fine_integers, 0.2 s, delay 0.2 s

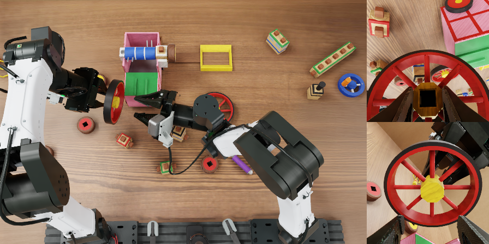R 311 137 164, 22 98 0, 60 -14 79, 50. L 329 220 173, 4 -50 -87, 96 -21 16, 27. Camera 20 23 905, 32 0 -95, -2 -100 -1
31108,13668,16401,-8632,-18349,-19813,4959,32897,22040,17342,21225,16353,-3952,2750

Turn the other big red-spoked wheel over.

31108,13668,16401,-8632,-18349,-19813,5012,32558,21230,16731,21054,16427,-4544,0
